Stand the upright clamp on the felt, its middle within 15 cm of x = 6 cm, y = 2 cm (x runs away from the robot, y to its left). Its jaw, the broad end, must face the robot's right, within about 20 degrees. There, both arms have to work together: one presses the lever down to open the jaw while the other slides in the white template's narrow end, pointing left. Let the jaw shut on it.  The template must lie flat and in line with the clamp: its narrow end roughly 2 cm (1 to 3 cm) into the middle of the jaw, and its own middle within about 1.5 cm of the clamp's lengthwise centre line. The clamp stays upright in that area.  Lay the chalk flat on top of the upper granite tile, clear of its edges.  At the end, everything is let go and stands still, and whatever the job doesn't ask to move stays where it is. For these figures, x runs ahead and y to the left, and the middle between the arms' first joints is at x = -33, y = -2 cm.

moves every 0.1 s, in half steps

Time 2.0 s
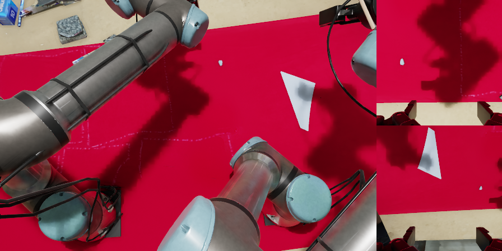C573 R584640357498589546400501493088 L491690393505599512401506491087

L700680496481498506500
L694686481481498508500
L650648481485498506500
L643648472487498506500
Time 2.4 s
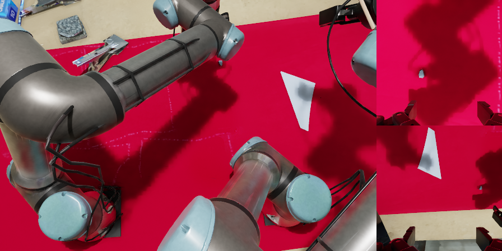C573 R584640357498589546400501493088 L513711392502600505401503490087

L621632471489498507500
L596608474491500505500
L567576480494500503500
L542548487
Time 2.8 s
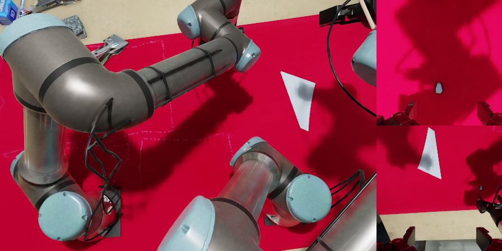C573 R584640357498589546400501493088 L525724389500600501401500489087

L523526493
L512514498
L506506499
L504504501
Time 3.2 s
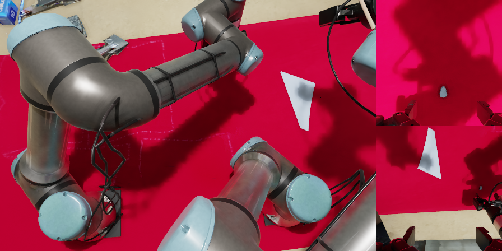C573 R584640357498589546400501493088 L526726389500600500401500489087

hold
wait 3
L500514500500490500500
L502548498500472500500
L501580496500452500500
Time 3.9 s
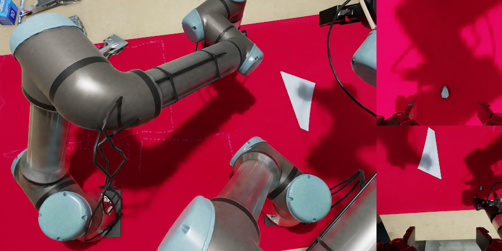C573 R584640357498589546400501493088 L527728389500600500401500485087

L499590494500448500500
L499574494500458500500
L499550496500472500500
L498528498500486500500
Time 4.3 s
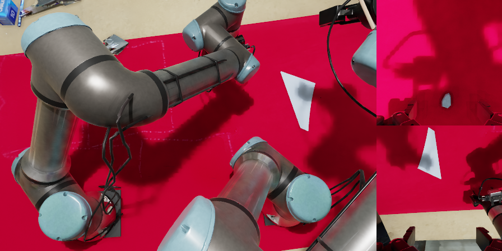C573 R584640357498589546400501493088 L527737388500600500405500467087

L498516498500492500500
L498508498
L498504498
hold
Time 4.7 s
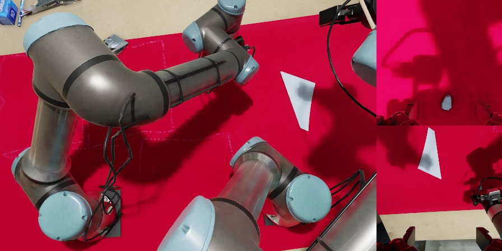C573 R584640357498589546400501493088 L527739388500600500406500465087

hold
hold
hold
L498500500500502500460
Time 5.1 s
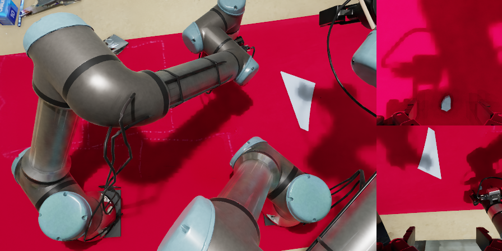C573 R584640357498589546400501493088 L527739388500600500406500465087

L498502500500502500460
L498502500500502500460
L498504502
L498504502500500500460
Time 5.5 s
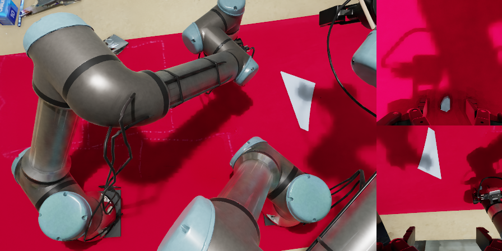C573 R584640357498589546400501493088 L527739388500600500406500466054

L500506502500500500472
L500508502500500500485
L500508502500500500485
L500508502500500500493
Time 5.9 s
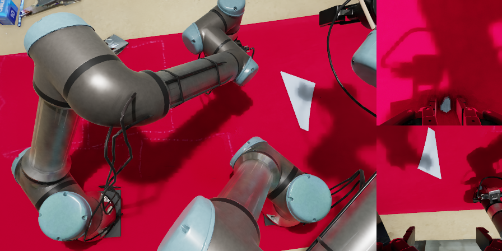C573 R584640357498589546400501493088 L527740388500600500406500466033

L498508500
L498510500
L500500500
hold
L500498500
L498496500
L498494500
L498492500
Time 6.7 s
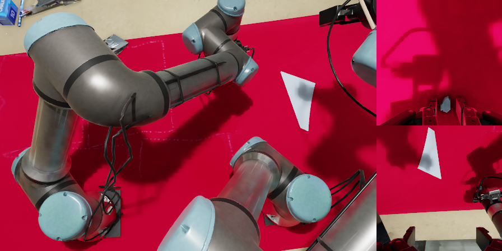C573 R584640357498589546400501493088 L527740388500600500406500466032

L500492500
L502490502
L502490502
L504490502
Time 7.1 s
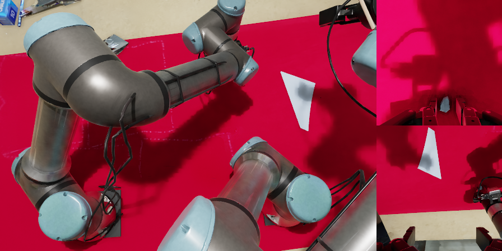C573 R584640357498589546400501493088 L527739388500600500406500466032

L502494502
L500500502
L500504502
L500504502
L500504502
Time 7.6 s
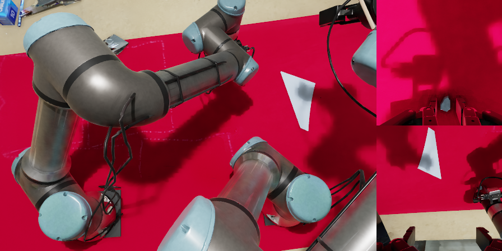C573 R584640357498589546400501493088 L527739388500600500406500466032

L498504502
L498504500
L498504500
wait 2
R500500500500500500460 L500500500500500500468
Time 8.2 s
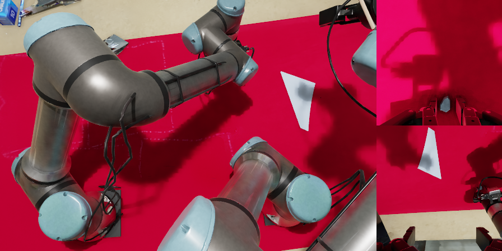C573 R584640357498589546400501493088 L527740388500600500406500466032

R500500500500500500460 L500500500500500500468
R500500500500500500460 L500500500500500500468
hold
R500500500500500500460 L500500500500500500480
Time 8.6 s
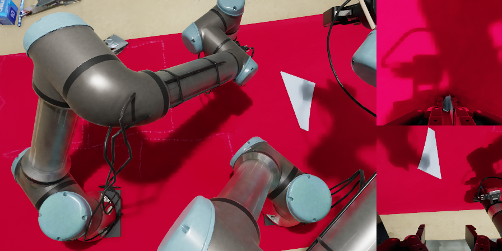C573 R584640357498589546400501493055 L527739388500600500406500466014

R500500500500500500465 L500498498500500500487
R500500500500500500479 L498494498500500500487
R500500500500500500479 L498494498500500500487
R500500500500500500486 L498494498
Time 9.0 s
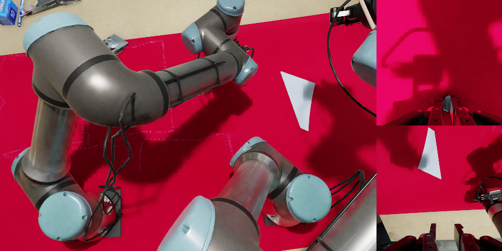C573 R584640357498589546400501493028 L527739388500600500406500466014

L498494498
L500494498
L500494500
L502494500
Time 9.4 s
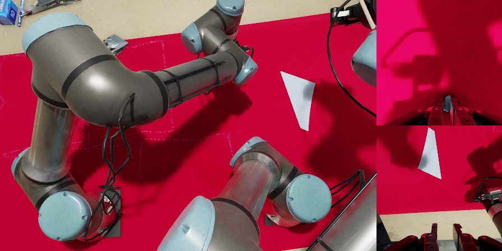C573 R584640357498589546400501493026 L526739388500600500406500466014

L502496500
hold
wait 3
L502460500
L500420500
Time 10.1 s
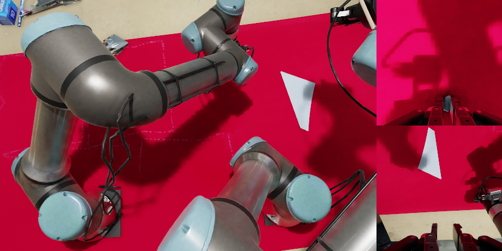C573 R584640357498589546400501493026 L526737388500600500406500466014

L500382500
L500356500
L500344500
L500338500
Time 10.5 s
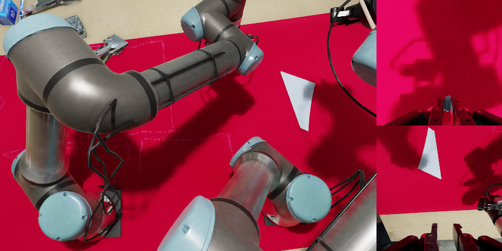C573 R584640357498589546400501493026 L527722388500600500406500466014

L500376500
L498414500
L498450500
L498476500
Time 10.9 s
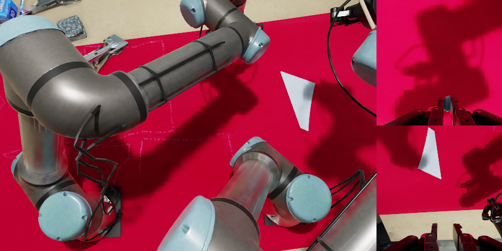C573 R584640357498589546400501493026 L527710388500600500406500466014

L500488500
L500494500
hold
hold
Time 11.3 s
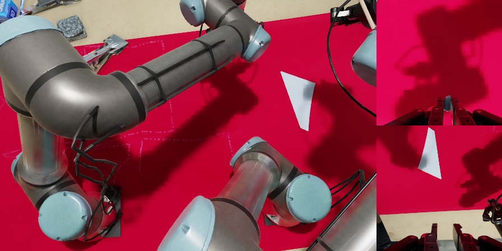C573 R584640357498589546400501493026 L526708388500600500406500466014

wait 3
L484504514500496500490
L439512551500486500490
L368524600500470500490
L278540653500452502490
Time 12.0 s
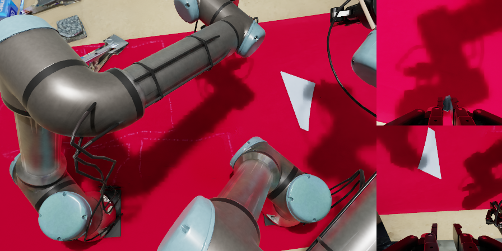C573 R584640357498589546400501493026 L520709393500600500408501461014

L303538632498458502490
L230548654498446502490
L290536614500458500490
L211548630500446500490
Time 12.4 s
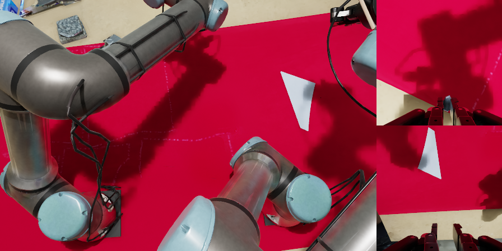C573 R584640357498589546400501493026 L492713411500600500418500443014

L274538596500458500490
L188550603500444500490
L254542575498456500490
L174552573498442500490
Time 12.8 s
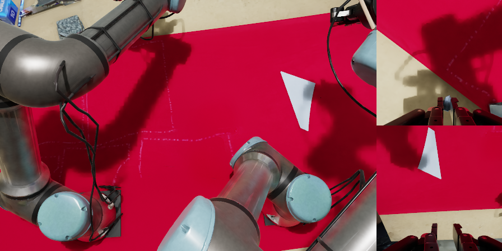C573 R584640357498589546400501493026 L460718423500600500431500428014

L246542548498454500490
L178550539500444500490
L253538524500458500490
L202544510500450500490
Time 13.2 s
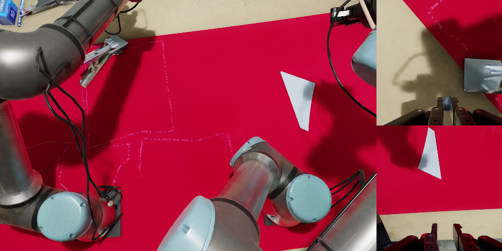C573 R584640357498589546400501493026 L426722429500600501448501415014

L274536499498462502490
L246540485498456502490
L253540476498458502490
L286536474500462500490
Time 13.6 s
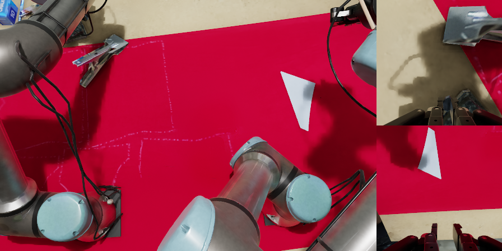C573 R584640357498589546400501493026 L396727428500600500463500407014

L344526478500474500490
L403518483500484500490
L449514489498492500490
L475510493
